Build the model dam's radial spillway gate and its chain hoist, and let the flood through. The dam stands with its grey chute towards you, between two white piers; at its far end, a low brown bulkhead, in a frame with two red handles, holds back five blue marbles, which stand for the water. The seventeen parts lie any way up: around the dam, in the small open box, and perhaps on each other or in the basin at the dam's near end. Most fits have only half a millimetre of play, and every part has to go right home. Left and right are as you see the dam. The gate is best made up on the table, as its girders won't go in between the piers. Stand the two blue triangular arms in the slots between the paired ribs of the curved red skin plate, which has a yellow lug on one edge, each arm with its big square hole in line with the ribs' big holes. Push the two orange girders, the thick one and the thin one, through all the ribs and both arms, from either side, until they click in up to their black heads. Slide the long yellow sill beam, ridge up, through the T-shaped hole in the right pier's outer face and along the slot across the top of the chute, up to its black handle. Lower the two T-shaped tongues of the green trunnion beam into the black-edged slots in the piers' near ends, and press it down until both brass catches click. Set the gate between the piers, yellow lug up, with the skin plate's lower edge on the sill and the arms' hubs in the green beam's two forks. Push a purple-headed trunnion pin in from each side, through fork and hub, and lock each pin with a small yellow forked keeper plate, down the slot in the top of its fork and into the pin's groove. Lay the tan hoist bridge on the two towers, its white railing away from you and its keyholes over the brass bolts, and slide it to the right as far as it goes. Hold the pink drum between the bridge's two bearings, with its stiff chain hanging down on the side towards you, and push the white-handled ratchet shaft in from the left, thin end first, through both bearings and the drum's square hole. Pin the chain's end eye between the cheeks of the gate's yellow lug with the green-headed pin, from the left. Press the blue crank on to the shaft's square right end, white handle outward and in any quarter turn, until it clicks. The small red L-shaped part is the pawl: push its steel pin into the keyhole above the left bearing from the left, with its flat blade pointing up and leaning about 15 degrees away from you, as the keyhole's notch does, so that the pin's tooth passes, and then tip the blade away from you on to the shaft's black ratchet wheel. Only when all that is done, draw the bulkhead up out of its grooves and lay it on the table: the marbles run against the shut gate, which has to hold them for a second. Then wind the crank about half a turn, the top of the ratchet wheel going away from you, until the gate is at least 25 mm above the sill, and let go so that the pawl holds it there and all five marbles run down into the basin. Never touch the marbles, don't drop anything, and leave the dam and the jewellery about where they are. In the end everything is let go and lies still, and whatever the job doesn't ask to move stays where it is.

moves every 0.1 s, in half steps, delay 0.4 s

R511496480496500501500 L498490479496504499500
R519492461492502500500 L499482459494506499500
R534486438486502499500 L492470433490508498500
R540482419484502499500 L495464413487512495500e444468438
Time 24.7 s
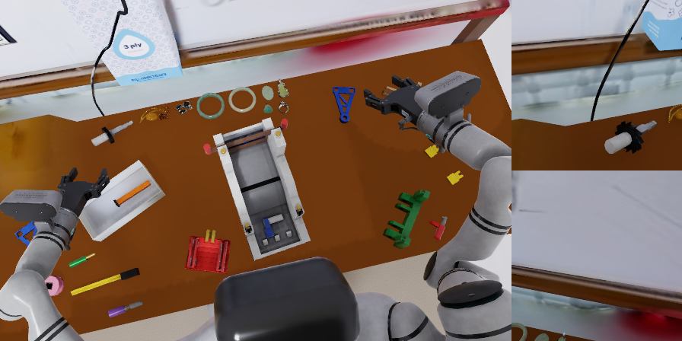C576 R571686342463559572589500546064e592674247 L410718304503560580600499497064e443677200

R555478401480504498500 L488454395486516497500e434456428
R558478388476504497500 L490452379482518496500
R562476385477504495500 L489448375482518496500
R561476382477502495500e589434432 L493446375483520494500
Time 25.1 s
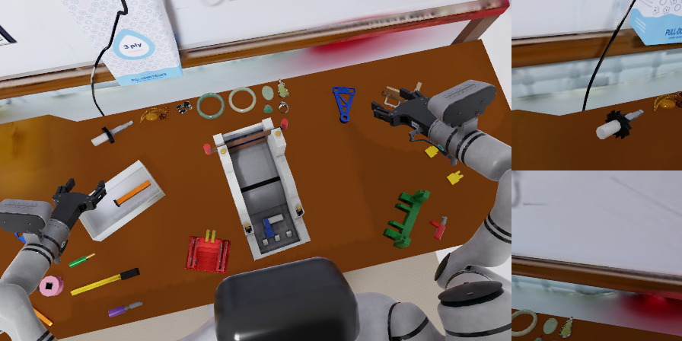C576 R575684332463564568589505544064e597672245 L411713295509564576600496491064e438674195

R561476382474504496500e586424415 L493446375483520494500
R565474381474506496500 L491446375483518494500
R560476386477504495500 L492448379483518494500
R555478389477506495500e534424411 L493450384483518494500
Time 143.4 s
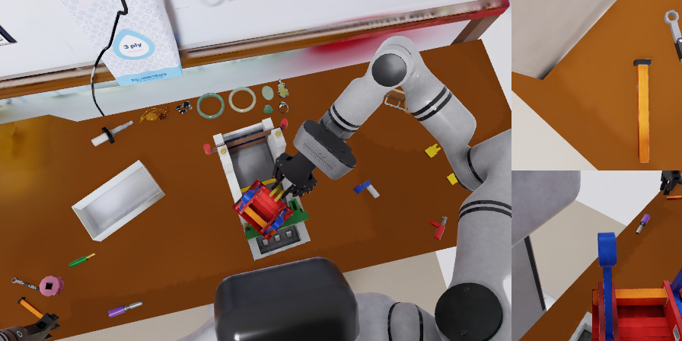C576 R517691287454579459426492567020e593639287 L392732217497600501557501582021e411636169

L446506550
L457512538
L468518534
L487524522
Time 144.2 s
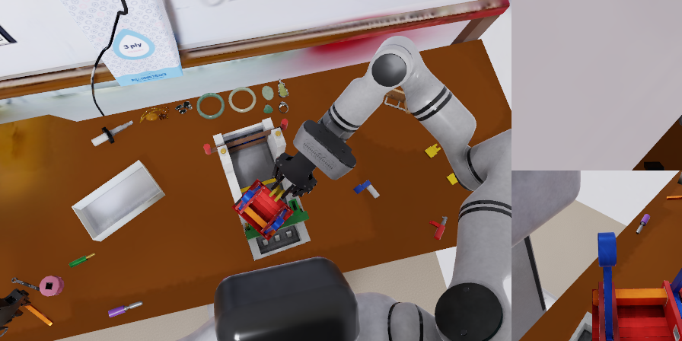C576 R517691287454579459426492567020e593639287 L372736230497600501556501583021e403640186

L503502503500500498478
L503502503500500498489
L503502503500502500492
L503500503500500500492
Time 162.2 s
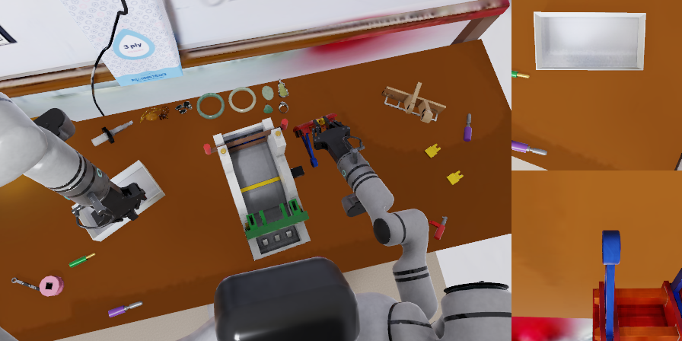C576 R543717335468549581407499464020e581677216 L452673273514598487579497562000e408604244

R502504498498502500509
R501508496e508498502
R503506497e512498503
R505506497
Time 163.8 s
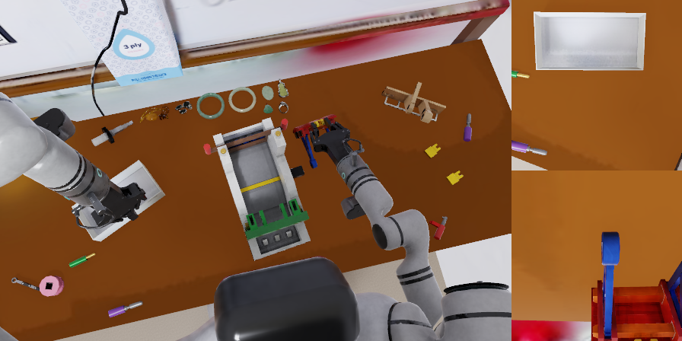C576 R544717333469549581407500464030e587675218 L452673273514598487579497562000e408604244

R474482505463480492500
R477482509462480487500
R489486520464486480500
R498486528464492476500
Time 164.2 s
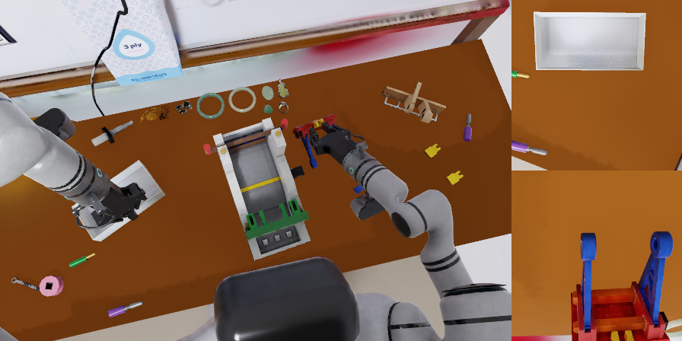C576 R541713329460563566411490456030e598672230 L452673273514598487579497562000e408604244

R504486536469500473500
R507484541475508472500
R506486538483512476500
R504490536488514479500
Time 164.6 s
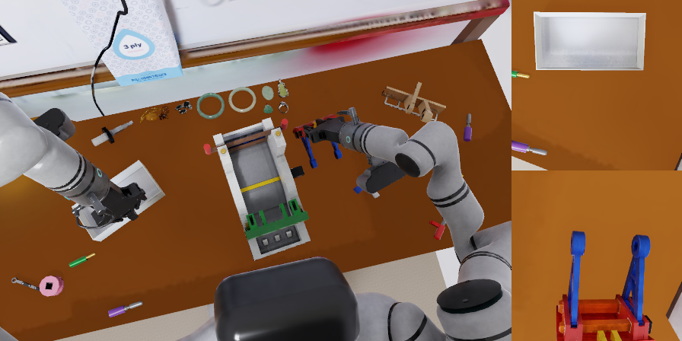C576 R538712331462583541414485451030e601663260 L452673273514598487579497562000e408604244

R504498528494512482500
R499502522497510487500
R498504508497506495500
R496500501
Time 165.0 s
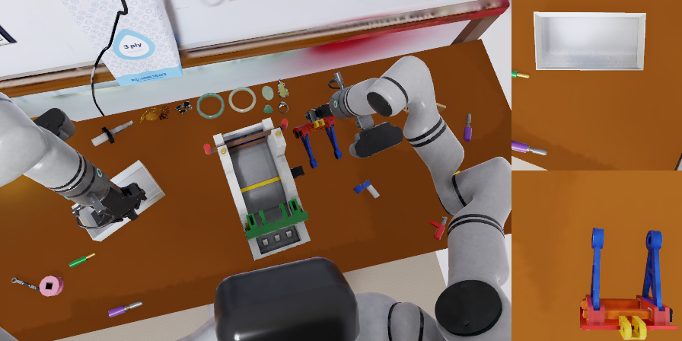C576 R540710337479594528410492457030e592652280 L452673273514598487579497562000e408604244

hold
hold
hold
hold
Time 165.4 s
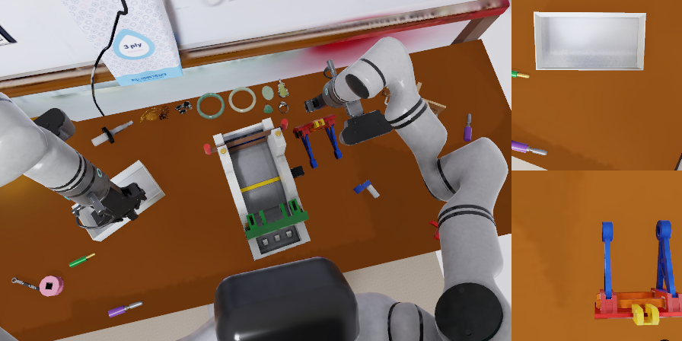C576 R541710342490596526407500465030e584647285 L452673273514598487579497562000e408604244

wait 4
R506512483
R512524466
R517538459
R514544462
R506542483
R500536502
R499518506500498498470
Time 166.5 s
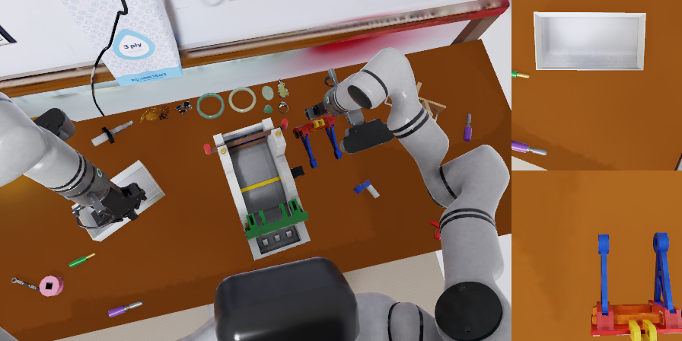C576 R542713338489596526406499465030e587651283 L452673273514598487579497562000e408604244

R502506500500498498470
R500500502500500500481
R500500502500500500481
R500500502500500500481
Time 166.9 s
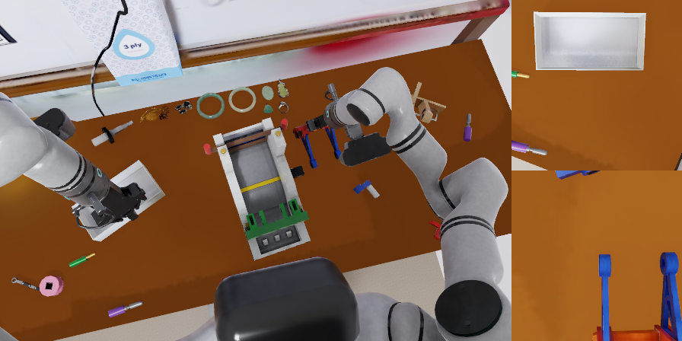C576 R543720335490596525406499465025e588655279 L452673273514598487579497562000e408604244

R500500500
hold
hold
hold
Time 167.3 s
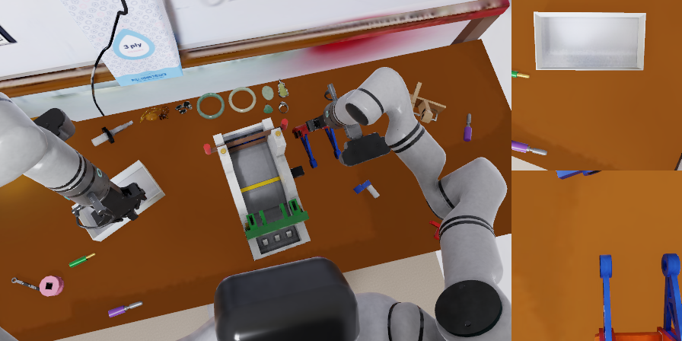C576 R543721335490596525406499465020e588655279 L452673273514598487579497562000e408604244

R500488500 L490514488503512495529
R500476500 L481528475508524490529
R501470504 L468548460514534485522
R501470506 L460558450518544482505
R501482504 L448572437523552478500
R501490504 L444578430528558477500
R502496502 L438586421531556480500
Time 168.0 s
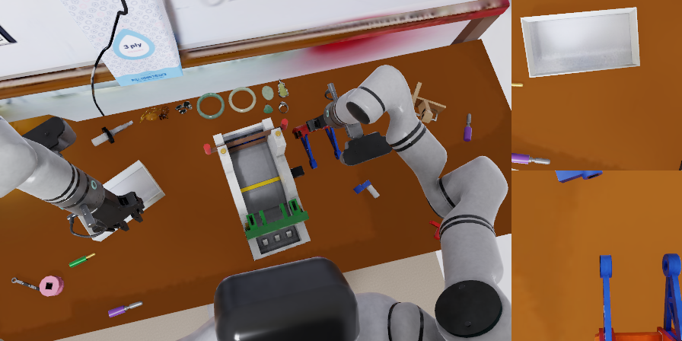C576 R543718334490596524407499464020e588654280 L449676269518598489587490549026e404607237

R502496502 L440586421533558479500
R502496502 L442588418535558479500
R502496502 L447584425537552482500e538570383
L468554448521528488500e530548431
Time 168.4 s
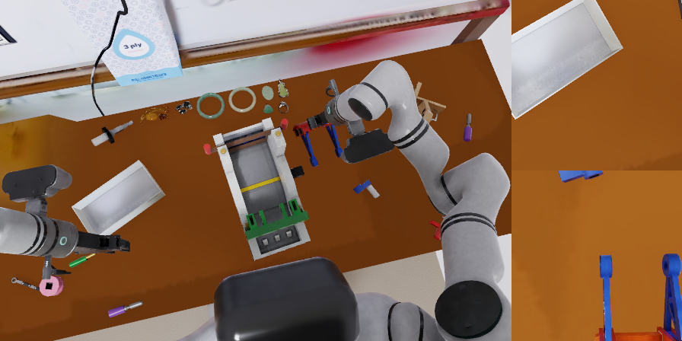C576 R543716335490596525407499464020e588653281 L439691258530595499595470501028e396617211

L472552449523528489500
L478534471524526493500
L470550452523526491500
L477534472522526493500
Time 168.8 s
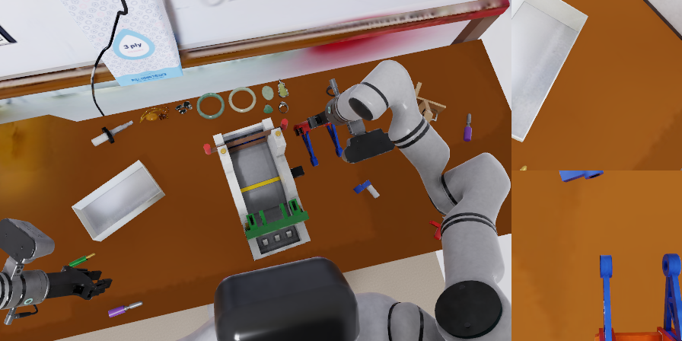C576 R543715335490596525406499465020e588653281 L428707243543590507581465453028e399628186

L475546456522524493500
L464558449539544492500
L467558446532532493500
L479544465526526492500
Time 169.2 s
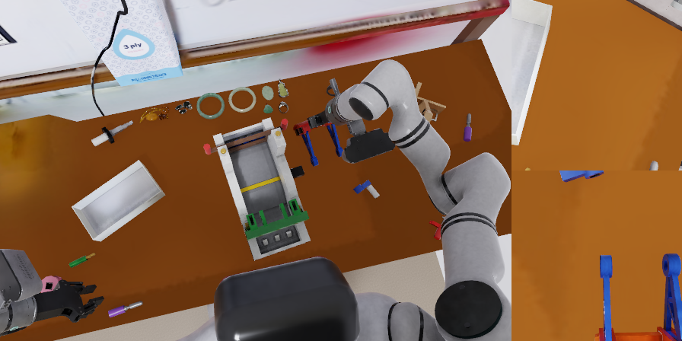C576 R543715335490596525406499465020e588653281 L421715236549586512566472430028e404635180

L484530478520520494500
L489522485515514497500
L492516490513510499500
L494514490509508498500
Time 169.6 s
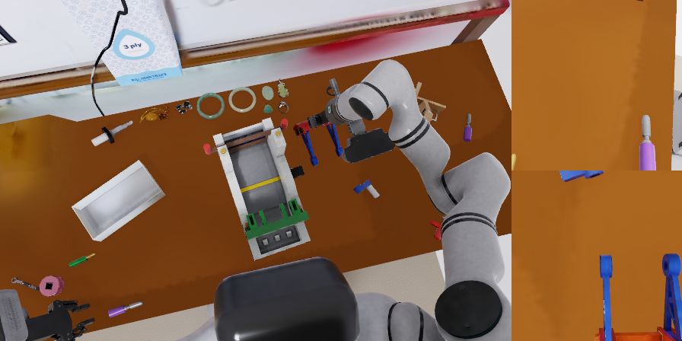C576 R543715335490596525406499465020e588653281 L414726225557580518543490411028e406642180

L498508498505504497500
hold
hold
hold
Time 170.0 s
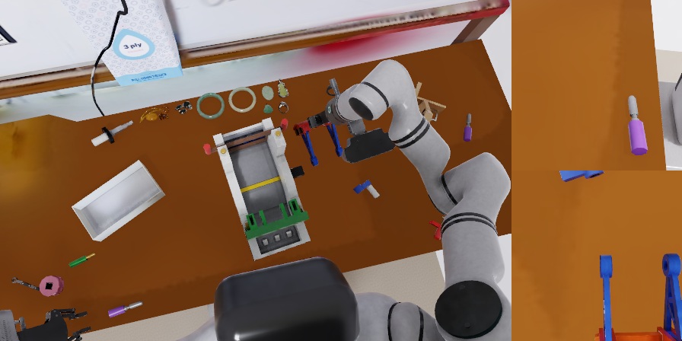C576 R543715335490596525406499465020e588653281 L411731222560577521534499406028e405645186

hold
L515502505
L527504508
L539510511
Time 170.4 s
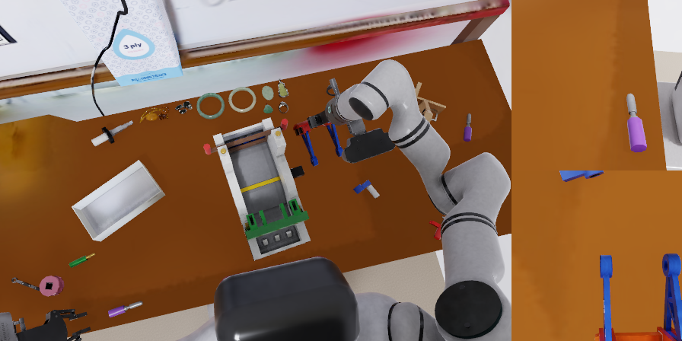C576 R543715335490596525406499465020e588653281 L411731222561576521533500406028e405646188

L546514514498500500500
L544516514
L537520510
L525522506
L520522504
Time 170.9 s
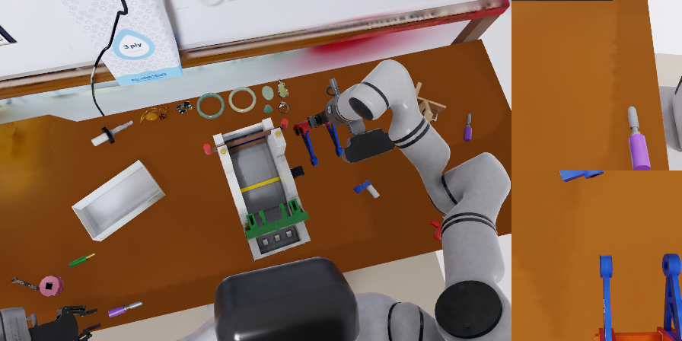C576 R543715335490596525406499465020e588653281 L417733224562576520532499405028e407647184

L512516503
L506510501
L500506500500498500471
L500502500500498500471
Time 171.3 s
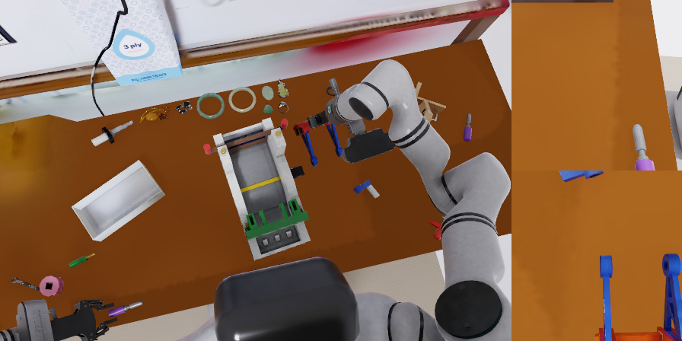C576 R543715335490596525406499465020e588653281 L424736226562576520532499405028e410649181

L500502500500500500484
L498502500500500500485
L498500500500500500485
L498500500500500500485
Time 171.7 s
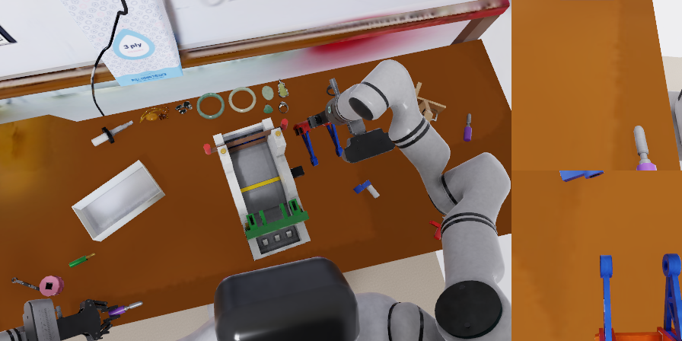C576 R543715335490596525406499465020e588653281 L426738226562576520532499405016e411651182

hold
hold
hold
hold
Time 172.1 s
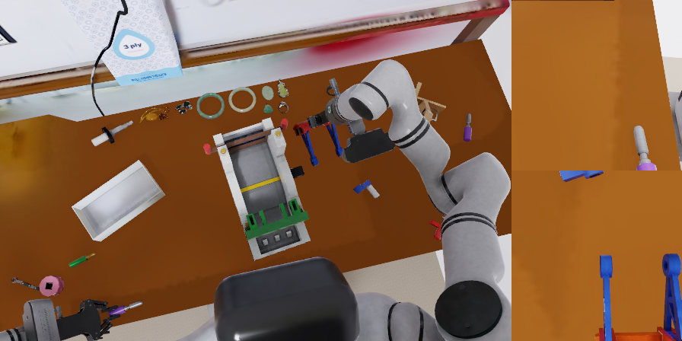C576 R543715335490596525406499465020e588653281 L426738226562576520532499405015e411651181

R501486486 L500484500
R504470474 L502468502
R506454456 L524462522507502497490
R508442446501500496490 L545466539514506493490
R499432432 L567468558519510490490
R490424426 L581468569521510488490
R476424421499498496490 L588468577525512487490
R468426423e458444544 L587470579525512487490
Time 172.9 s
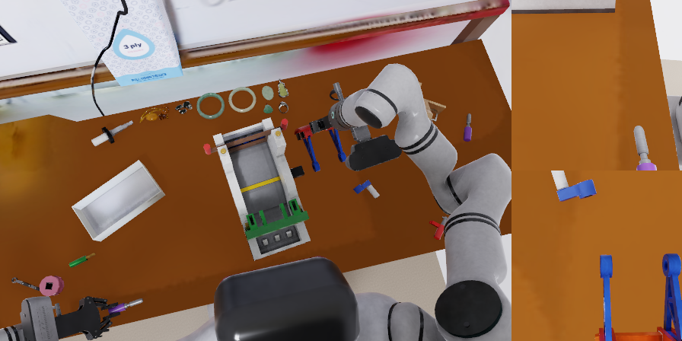C576 R544707328490596525406499465020e589652281 L428732229563575521531501405015e411649179

R443434424501496496490e453414553 L588470577525510487490
R439440431502498492490 L584470574523510487490
R420458445502496492490 L574474563521508488490
R407476457502496492490 L567476560521506490490e527536524
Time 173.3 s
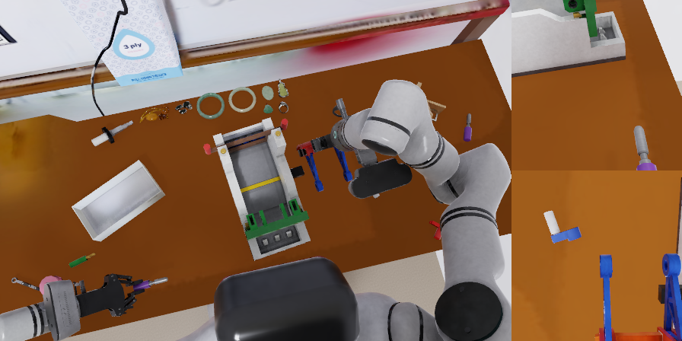C576 R541692312492597525406501467020e584647285 L444726243570566527523514404015e414654181

R406496469499498494490e408452506 L555480547516506493490e526530520
R415508479e429456499 L549480539513504495490
R433516496500500498490 L534484530511502494490
R446522502 L527488524509502496490
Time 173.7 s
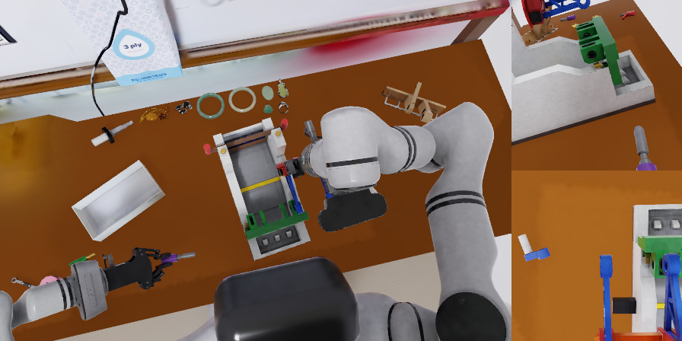C576 R527682299497597525405505468020e570632293 L459721257577556532519527406015e418660185

R467526503500500498490 L515494514
R482528500e496482501 L507496504
R494518501e505478505
R499502506
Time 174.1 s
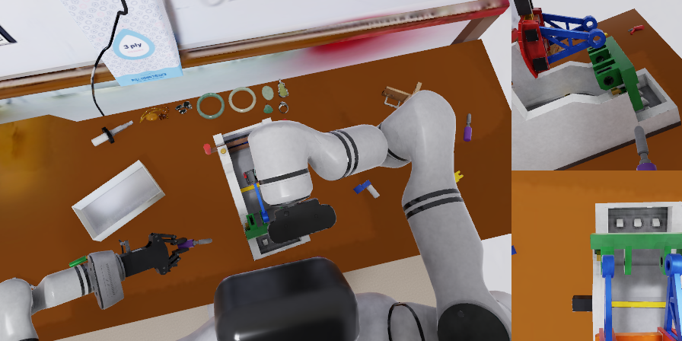C576 R511684297499597525406507468020e556625293 L468719264579550535518535408015e422665188

R502500502
hold
hold
hold
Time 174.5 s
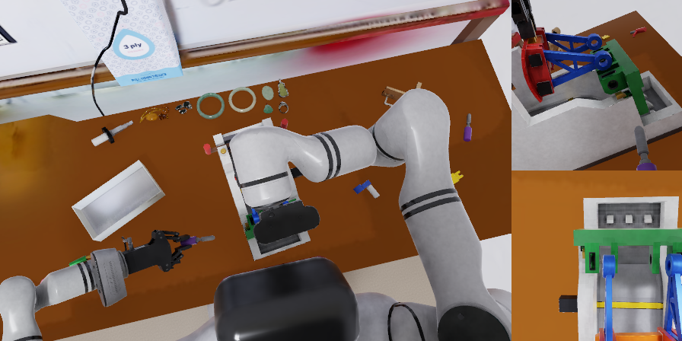C576 R507688297500597525406508467020e554624293 L469718265580549535518536408015e422665189

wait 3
R504504501
R506506501498500498490
R502508500
R500508500e505484503
R498508500e507482504
R498504502
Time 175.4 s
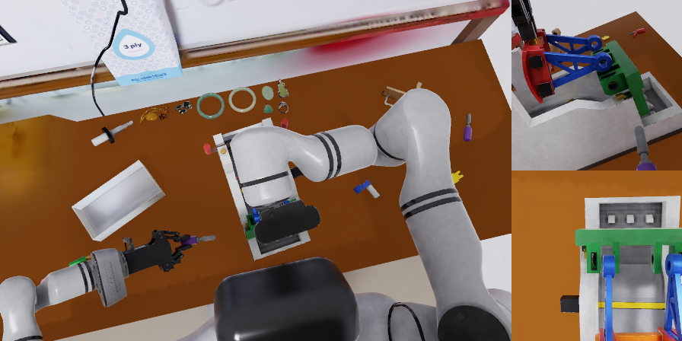C576 R508688297500597525406509468020e555623293 L469718265580549535518536409015e422665189

hold
hold
R500504498503500505490
R503506497504500509490
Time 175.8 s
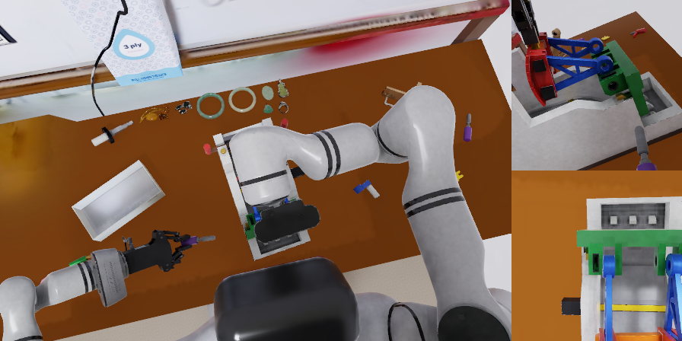C576 R508690297501597524406509468020e556622294 L469718265580549535518536409015e422665189

R502506498e518496504
R498504502e506490501
R496502501498500500490
R498504502494500499490
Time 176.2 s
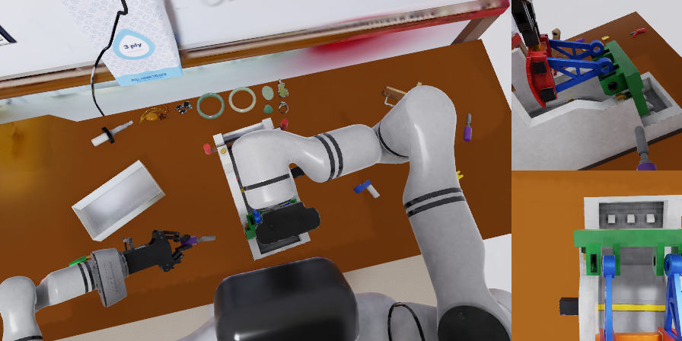C576 R508690296499597526406507468020e556622294 L469718265580549535518536409015e422665189

R500506502494500499490
R498506502494500499490
R498504502
R494502499
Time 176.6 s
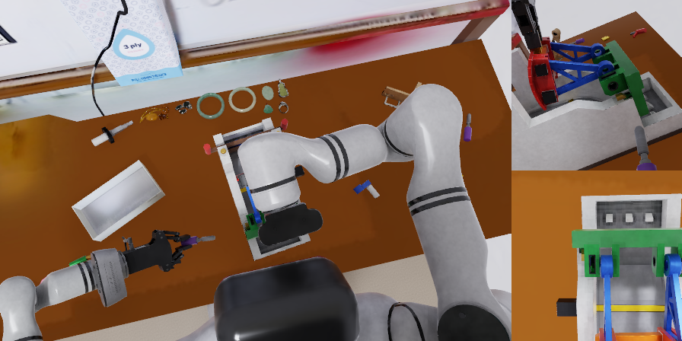C576 R508691297498597525406506468020e558622294 L469718265580549535518536409015e422665189

R497504497496500501490
R500504500493500503490
R502506502493500505490
R503504505493500505490
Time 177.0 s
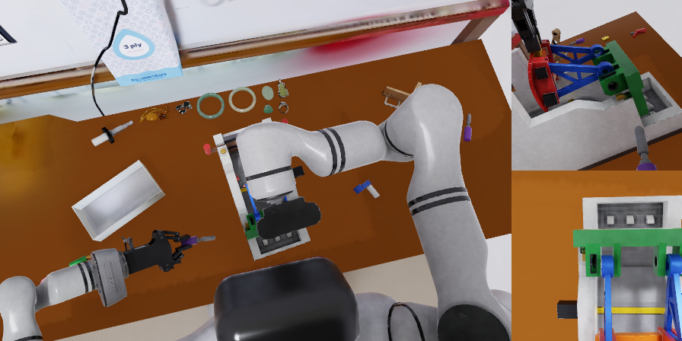C576 R508692297499597523406506468020e558622294 L469718265580549535518536409015e422665189

R503504503493500505490
R503504503495502505490
hold
hold
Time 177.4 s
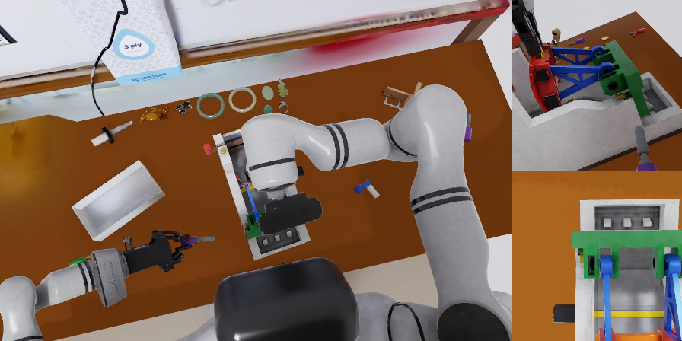C576 R508693298497598519406503467020e560623294 L469718265580549535518536409015e422665189

hold
hold
R498506502494500499490
R497514505489500495490
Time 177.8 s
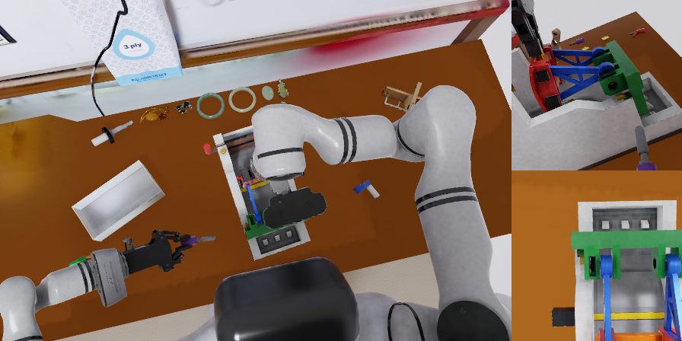C576 R509694298495599516405500468020e563624295 L469718265580549535518536409015e422665189

R497518505485500495490
R497518503484500497490
R498518502486502497490
R498518502487502495490
R498520502483500494490
